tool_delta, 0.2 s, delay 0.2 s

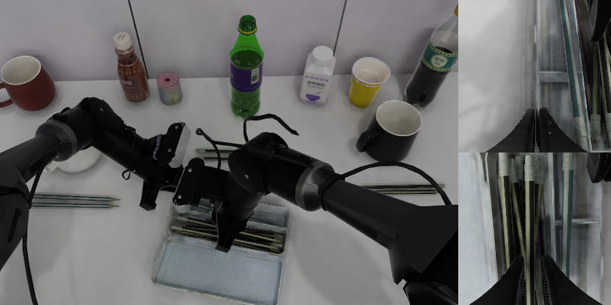R -17 666 297, -23 97 6, 25 0 97, 12. L -81 684 367, 65 75 -15, -20 -2 -98, 2. Camera 713, -1 84 55, 100 1 0

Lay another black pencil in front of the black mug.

R494497511501499500499 L500500500500500500498
